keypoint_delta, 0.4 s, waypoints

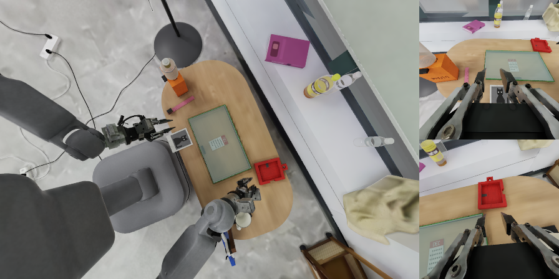R 206 724 -160, 59 78 19, 28 2 -96, 35. L -164 629 107, 75 57 32, 39 0 -92, 32. Camera 841, 0 100 6, 100 0 0

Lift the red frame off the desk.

R669559495470523488469521478 L500500500502500496498500504
